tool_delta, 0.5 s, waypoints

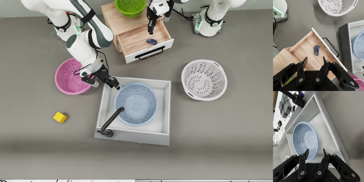R -156 880 342, 43 85 -31, -73 53 43, 59. L 67 774 666, 0 100 -3, -29 -3 -96, 64. Camera 1026, -3 94 34, 100 4 0

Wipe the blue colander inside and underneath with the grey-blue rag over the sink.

R500506554501500507501 L512498583490497522501
